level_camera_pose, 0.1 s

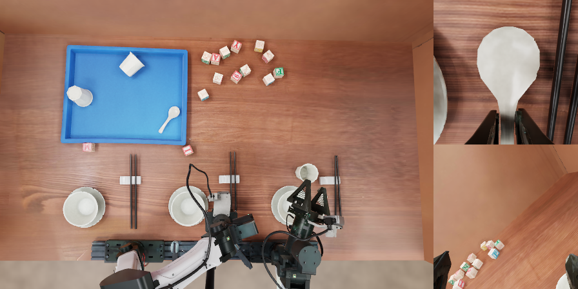R 304 739 -67, 35 -1 94, 73 63 -26, 91. L 38 911 -162, 1 98 19, 100 -1 0, 13. Camera 940, 3 100 8, 100 -3 0
R576685233535499594573563474091 L509728210501598519600499500013

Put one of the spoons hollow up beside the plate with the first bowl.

L506733209495598518600505501000
